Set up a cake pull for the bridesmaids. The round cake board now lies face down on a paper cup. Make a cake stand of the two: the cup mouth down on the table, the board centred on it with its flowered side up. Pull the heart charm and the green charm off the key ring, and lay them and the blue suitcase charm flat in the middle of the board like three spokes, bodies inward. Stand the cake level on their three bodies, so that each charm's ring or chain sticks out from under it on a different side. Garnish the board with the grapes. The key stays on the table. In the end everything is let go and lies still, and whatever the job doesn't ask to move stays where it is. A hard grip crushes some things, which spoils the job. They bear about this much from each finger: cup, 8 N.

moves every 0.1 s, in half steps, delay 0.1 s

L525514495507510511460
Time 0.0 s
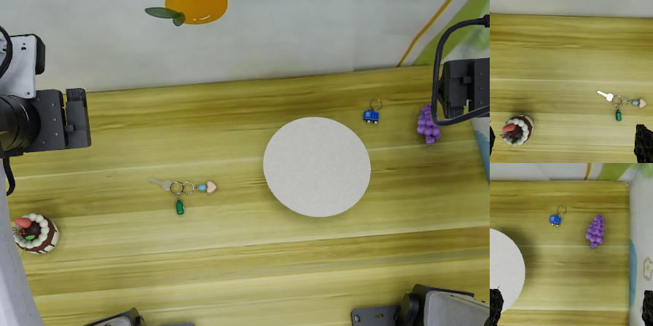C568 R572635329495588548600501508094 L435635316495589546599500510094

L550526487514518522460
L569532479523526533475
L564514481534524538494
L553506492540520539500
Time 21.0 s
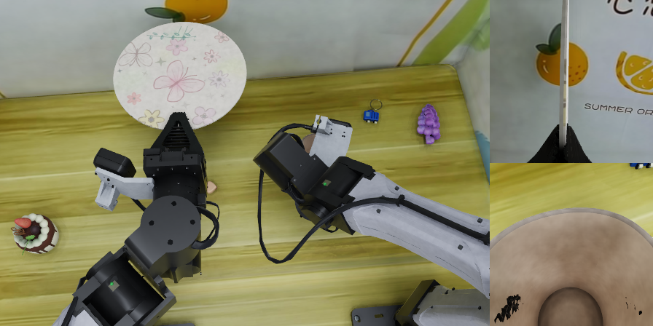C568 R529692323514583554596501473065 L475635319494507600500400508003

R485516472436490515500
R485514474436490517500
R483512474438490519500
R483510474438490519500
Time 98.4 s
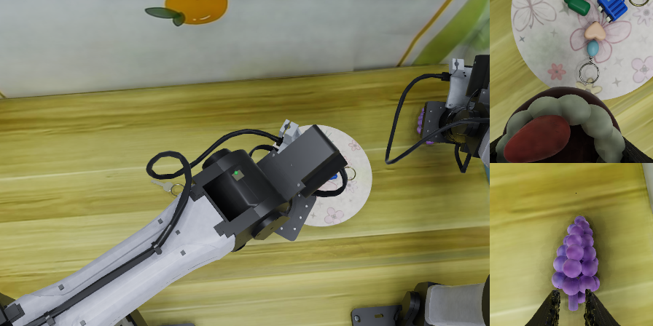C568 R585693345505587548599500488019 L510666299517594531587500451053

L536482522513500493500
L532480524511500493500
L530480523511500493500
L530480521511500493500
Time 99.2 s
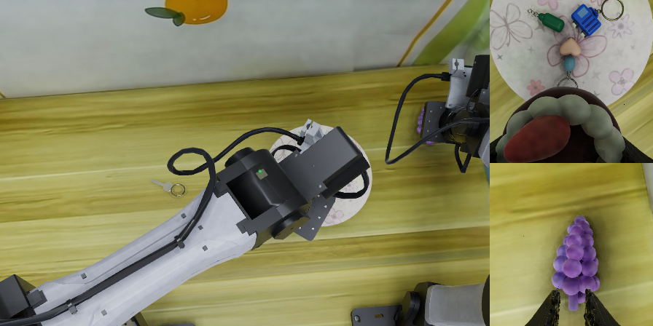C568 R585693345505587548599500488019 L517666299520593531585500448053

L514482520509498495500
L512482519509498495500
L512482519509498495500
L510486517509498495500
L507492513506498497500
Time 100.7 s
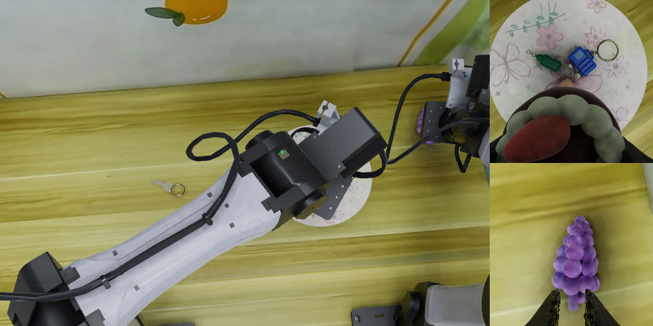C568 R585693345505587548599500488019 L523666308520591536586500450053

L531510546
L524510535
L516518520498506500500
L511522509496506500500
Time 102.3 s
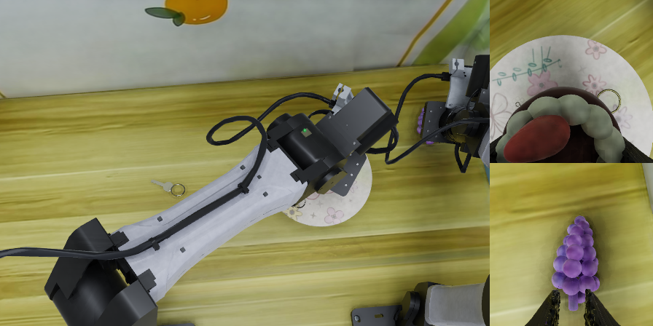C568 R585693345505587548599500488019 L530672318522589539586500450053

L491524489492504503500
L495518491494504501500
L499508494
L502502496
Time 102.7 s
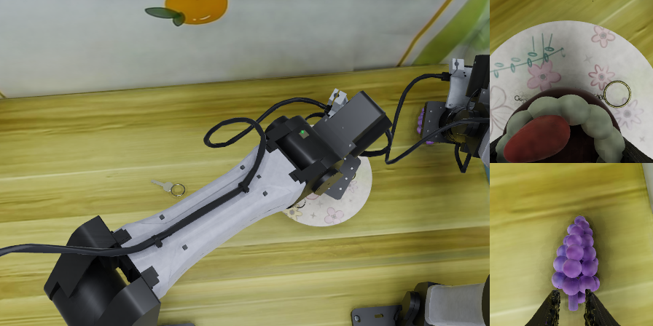C568 R585693345505587548599500488019 L528675317521591536586501449053

hold
hold
hold
R502506500500502500540 L500500500500500500535
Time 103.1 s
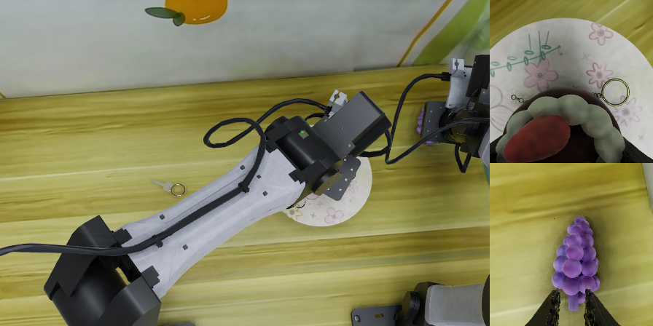C568 R585693345505587548599500488019 L528675316522591536586500448053

R504510502500504500540 L500500500500500500535
R505522507500508500524 L500500500500500500520
R509532513502514500500
R509540513502514500500
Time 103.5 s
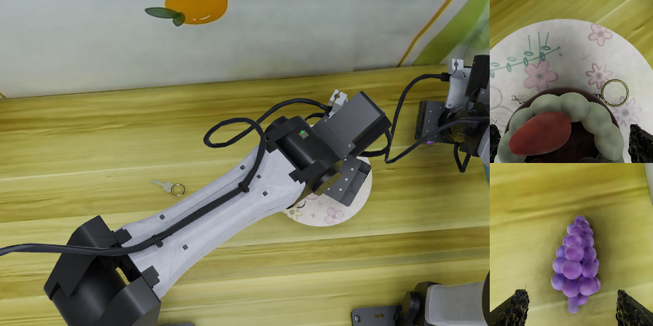C568 R585694346506588548599501487061 L529675316522591536586500448087

R509542511502512500500
R506542505500508500500
R504534500500506500500
R502530498
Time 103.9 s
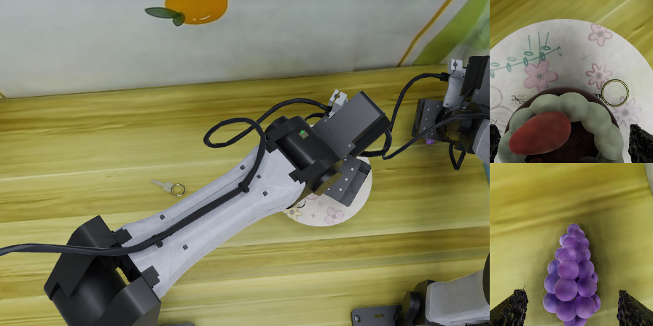C568 R586698348507587548599501483062 L529675316522591536586500448087

R502530498
R500534496
R501536494
R501534494
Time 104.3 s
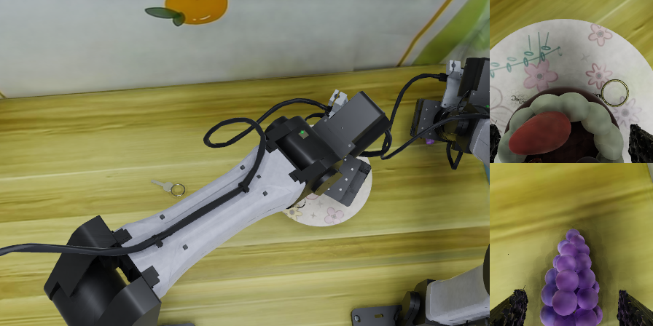C568 R587701350507587549598501482062 L529675316522591536586500448087

R501528492
R499522492
R499520490
R499518488
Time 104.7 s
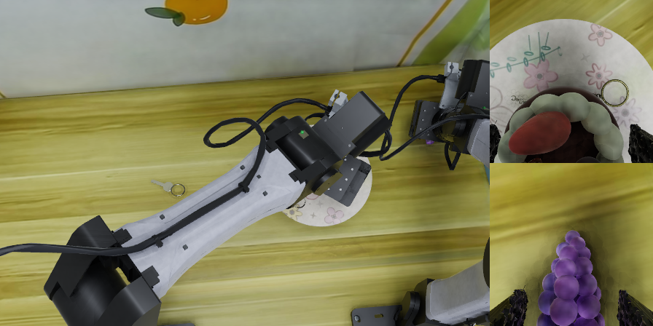C568 R587702350508587549598501482062 L529675316522591536586500448087

R500520486
R498520486
R499516488
R498508496
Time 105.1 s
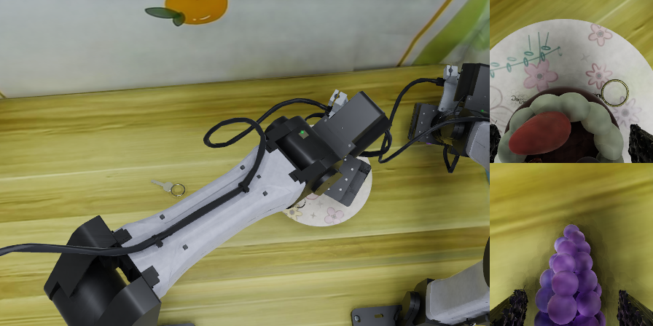C568 R587704349508587548598501482062 L529675316522591536586500448087

hold
hold
hold
hold
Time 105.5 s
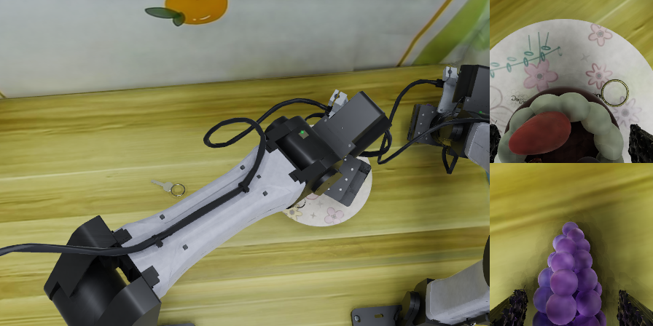C568 R587705349509587548598501481062 L529675316522591536586500448087

hold
R500502498500500500464 L498486498
R500502498500500500464 L497472494
R500500498500500500481 L493442489
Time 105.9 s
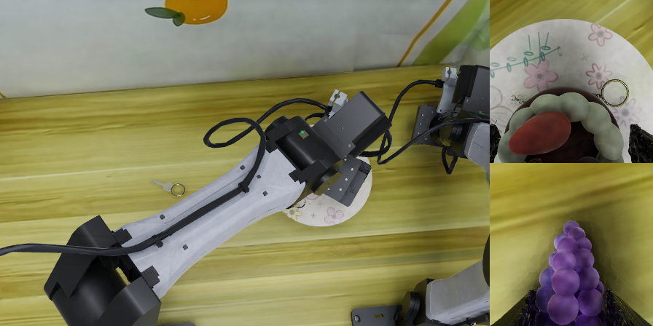C568 R587705349509587548598501481043 L528675316522591536586500448087

R498502498498500500486 L490414485
R498502496498500500486 L494414485
R500502496498500500486 L478412483500498500500
R500502498 L458412479498494502500
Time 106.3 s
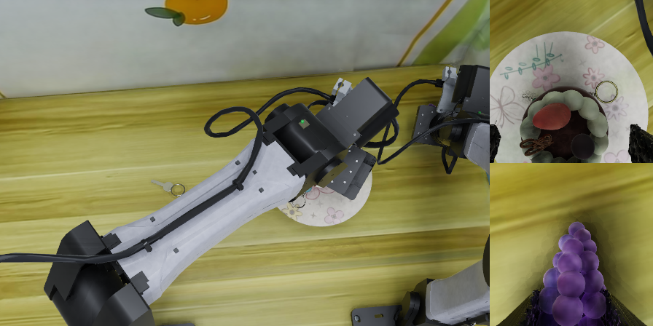C568 R587705349509587549598500481041 L528667317522591536586500448087

L460418481
R500492498 L439428491500490498500
R500482498 L416442499502486498500
R500472498 L399444505502482498500
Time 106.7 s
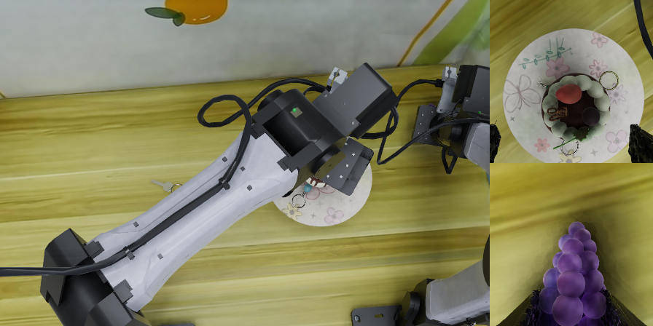C568 R587705349509587549598500481041 L524660316520591535587500450087

R500472498 L424456498502488498500
R492450495 L424468494500490500500
R489426495 L420478493498490502500
R484406496 L405476500498486502500
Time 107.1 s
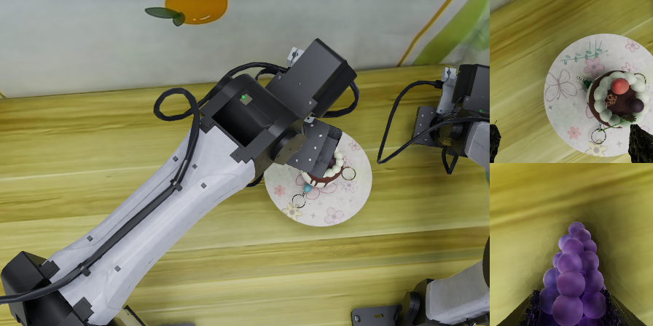C568 R586704347508589546598500481041 L512654319518590539591500458087

R491412505508502499490 L426472496500490500500
R478416498508504499490 L430468492502492498500
R462422484506506501490 L426470492500492500500
R446412476504506500490 L410470496500488500500
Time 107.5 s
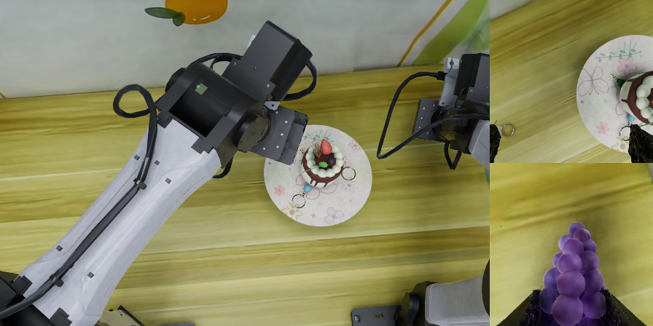C568 R583695346508588546598501481041 L501652322515590540594500465087

R463420486508506501490 L428474492500490500500
R467418486508508501490 L433472491500492500500
R466420480506510501490 L429474490500492498500
R452410475506510501490 L414472497500488498500
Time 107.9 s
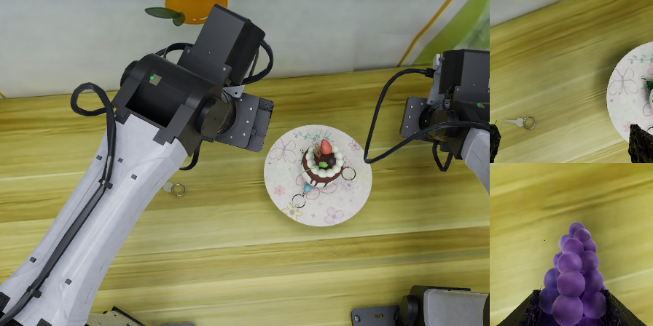C568 R574688343508588547598501481041 L490650325512591541596500472087

R466420484508508499490 L435470491502492498500
R470418481508510499490 L439472489502494498500
R466422476504512500490 L434474493502494498500
R455412471506512501490 L418474499504490498500
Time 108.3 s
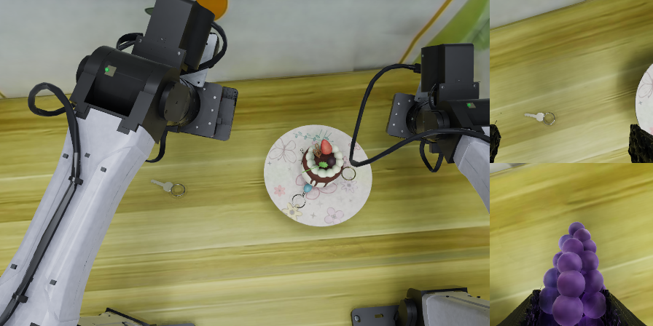C568 R567680340508588547598502480041 L478649328509591541598500480087

R468420478508510501490 L438472493504492498500
R473420475508512501490 L445472492506494499500
R471420471506512501490 L440474493506494497500
R457410467506512501490 L422474499506490497500
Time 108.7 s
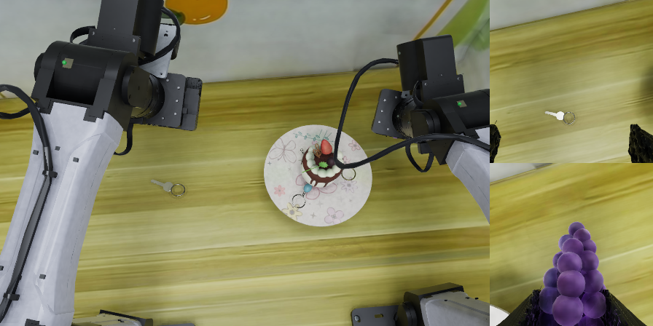C568 R559672337509588548598502478041 L466649330506591541599500487087

R473424475508510501490 L442474498506492499500
R477424471506512499490 L479474494508500499500
R476426465504514498490 L505474490508506499500
R460412463506512499490 L509474491506506497500
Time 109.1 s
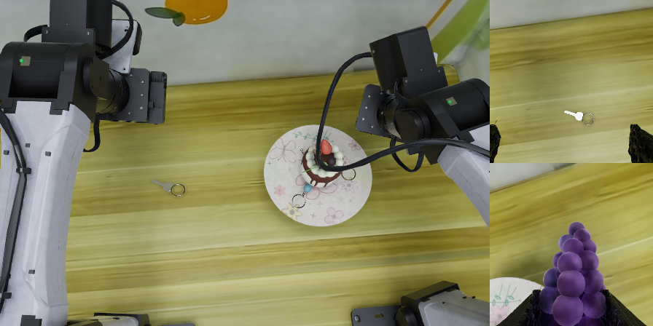C568 R551663334509587548597503477041 L456649331503591541600500494087

R475432473506512499490 L507474491506504497500
R481442470502514498490 L507474491506504497500
R478446465498514498490 L507474491506502499500
R462430464500512498490 L503476492506502499500
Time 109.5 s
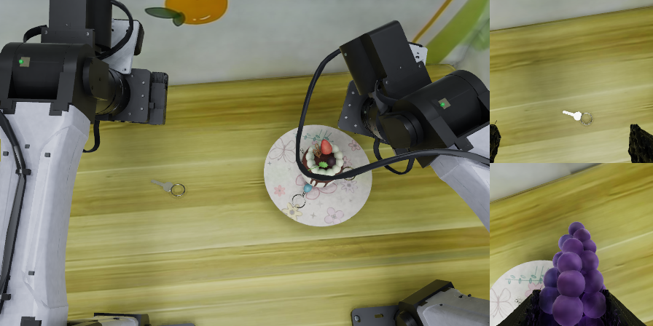C568 R543654330508586550597505475041 L457648331504591542600499492087

R477440473502512498490 L503482494
R479452468504514500490 L502494496
R474462461504516500490
R452456457506512503490 L500504500
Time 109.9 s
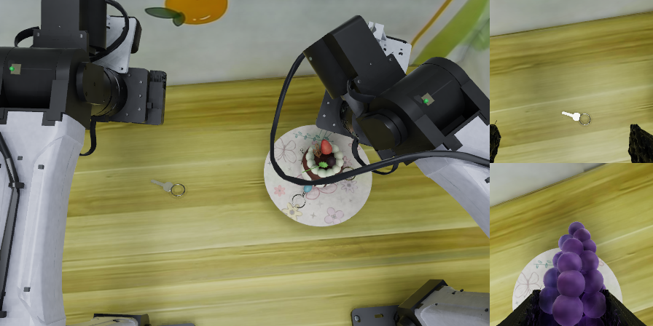C568 R534647326508586551596507473041 L457645330505589544600499491087

R471460473506512503490 L500504502
R475470473507514507490
R469480468507516509490
R448480460509514513490
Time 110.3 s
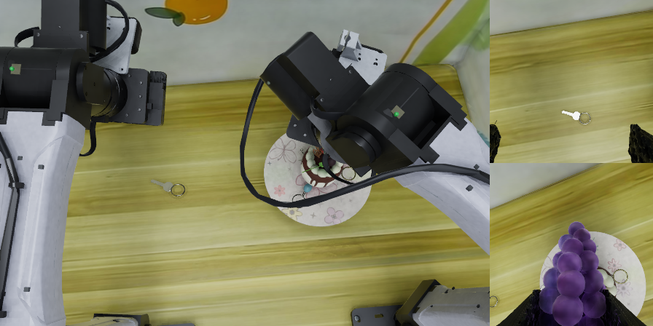C568 R524644321505585552595512472041 L457645330505590544600499491087

R461480474509512511490
R474504481506514505490
R481526486504516500490
R478542483502514496490
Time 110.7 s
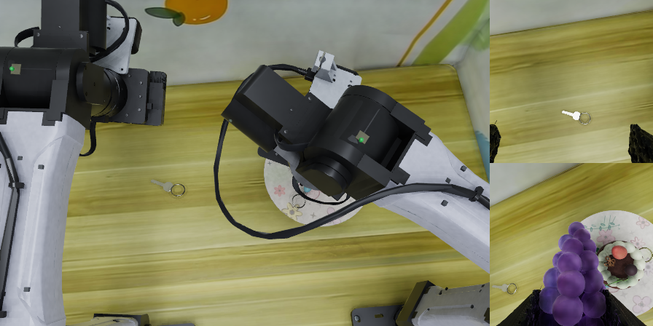C568 R516645316502585553594517469041 L457645330505590544600499491087

R485564490499512492490
R496572502497512488490
R505570509497510488490
R505548509501508490490
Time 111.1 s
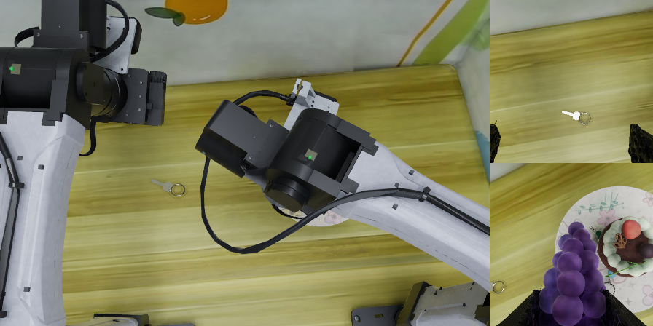C568 R513657313509587549593510465041 L457645330505590544600499491087

R505538509503506492490
R503532508503506492490
R505532509501504490490
R505530507501504490490
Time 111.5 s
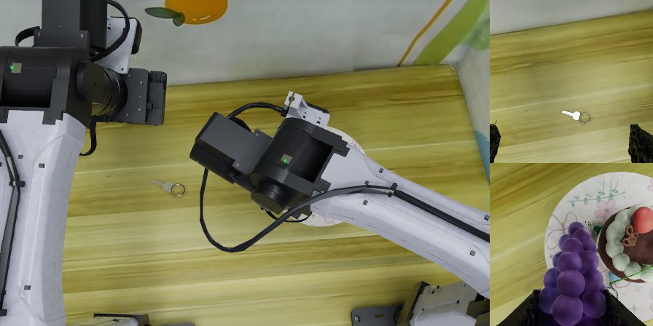C568 R513665313514588546593506462041 L457646330505590544600499491087

R507522507503502492490
R510516505503502492490
R510512505503502492490
R510512505503502492490
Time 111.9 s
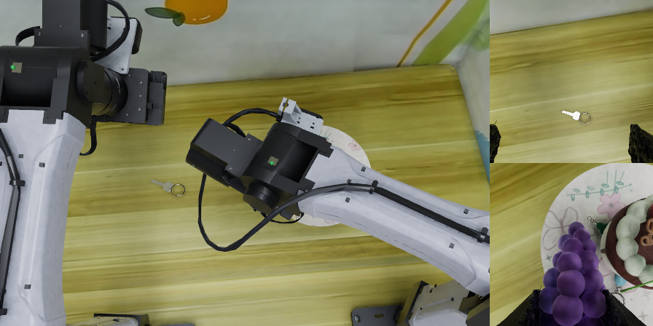C568 R512670313515588545592504462041 L457646330505590544600499491087

R510514505503502492490
R510514503501502492490
R510508505503502492490
R510502503503502492490
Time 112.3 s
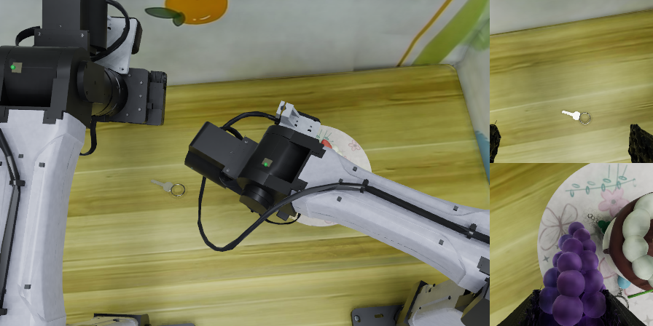C568 R512673313517588545592502461041 L457646330505590544600499491087

R512496503503500494490
R512494503503500494490
R512494503503500494490
R512494503503500492490
R512494503503500494490
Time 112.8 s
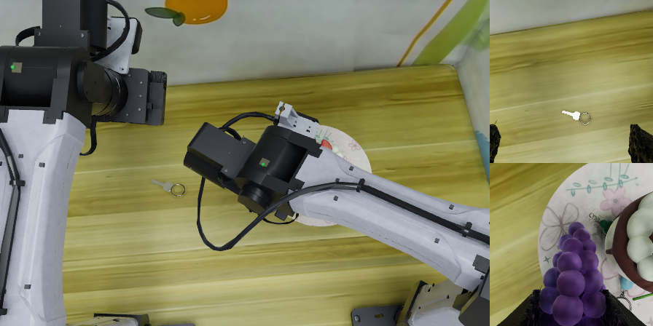C568 R512673314517588545592502461041 L457646330505590544600499491087

R510496501503500494490
R510498499
R508498497
R506500497
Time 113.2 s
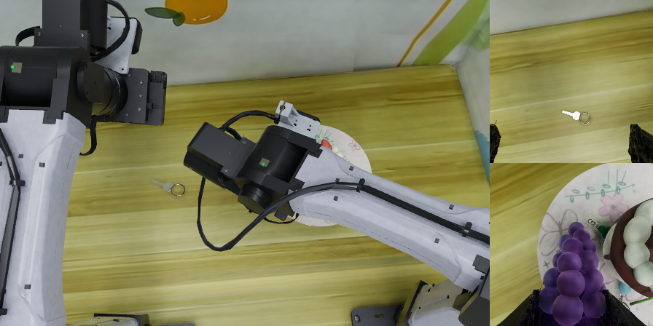C568 R512673314518587547592502461041 L457646330505590544600499491087

R507500495
R504500496
hold
hold
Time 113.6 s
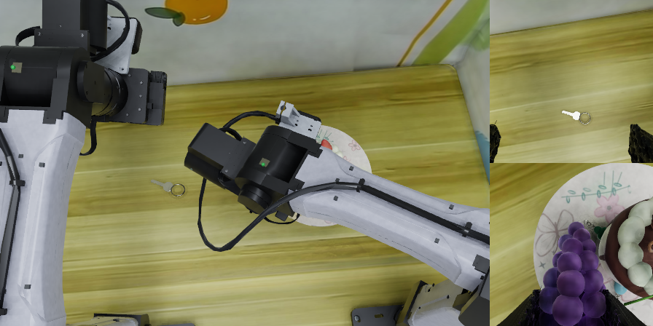C568 R513673314519587546592500461041 L457646330505590544600499491087

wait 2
R498512498
R496520498
R492524497
R486516502
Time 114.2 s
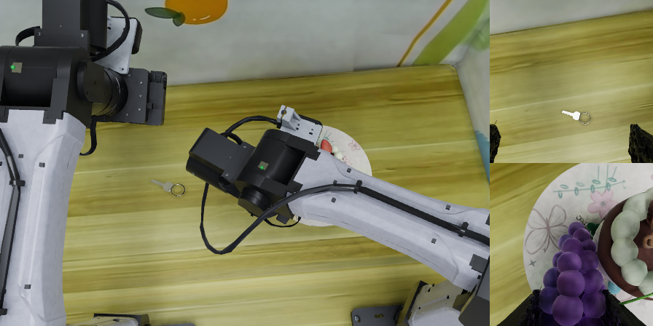C568 R514675313522587545592497461041 L457646330505590544600499491087

R483514506503502508490
R483516508503502508490
R483516508503502508490
R483518510503502508490
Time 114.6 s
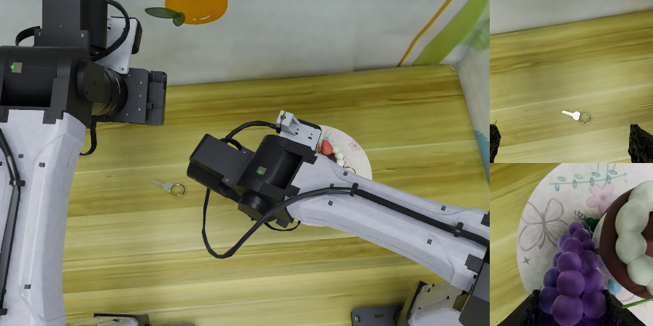C568 R515677312522587545592496462041 L457646330505590544600499491087

R483520510503502508490
R483518508503502508490
R483514508503502506490
R483508508503502506490
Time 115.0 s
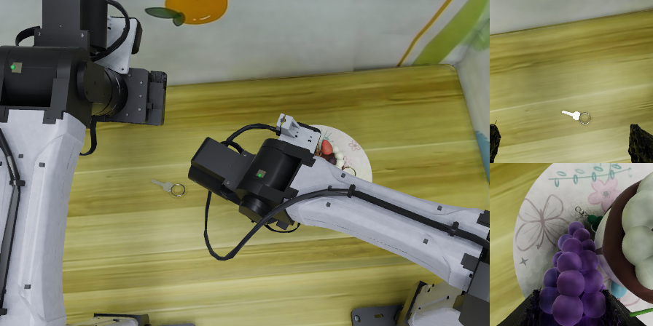C568 R515679312522587545592497462041 L457646330505590544600499491087

R483506508503502506490
R483506508503502506490
R483506510503502506490
R487506509501502506490
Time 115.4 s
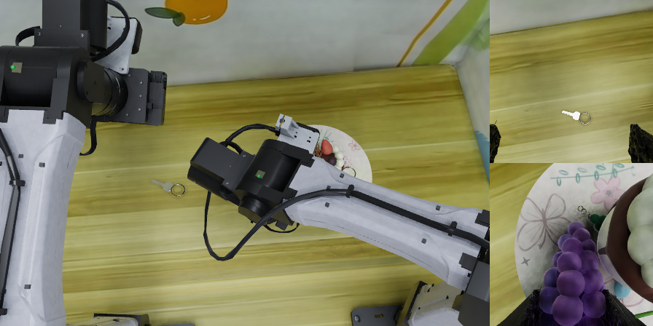C568 R514680313521587545592498461041 L457646330505590544600499491087

R489502505
R494500503
hold
hold
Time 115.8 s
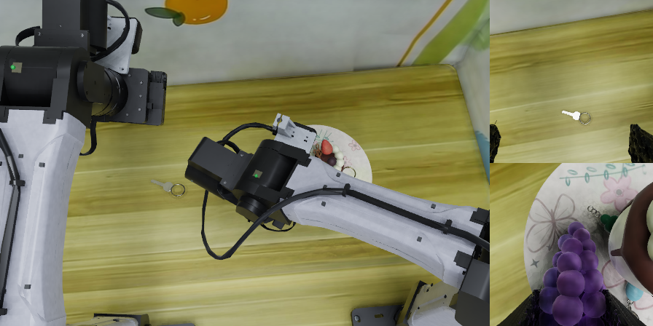C568 R513680313520586546592500461041 L457646330505590544600499491087

hold
hold
R500498500500500500514
R500498500500500500508
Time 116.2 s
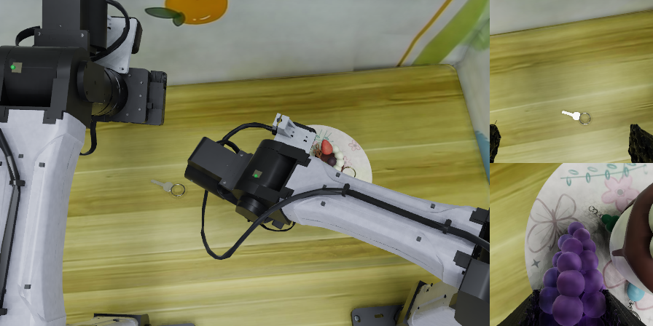C568 R512680313520586546592500461042 L457646330505590544600499491087

R500498500500500500505
hold
hold
hold
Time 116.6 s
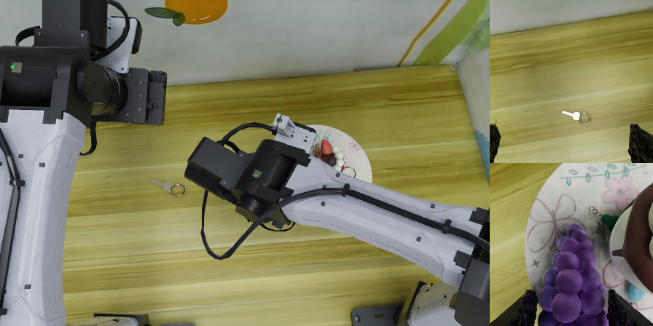C568 R512680313520586546592500461049 L457646330505590544600499491087

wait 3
R500486498
R498472496
R497442490
R498418484
R504394480496494502500
R514382481495488506500
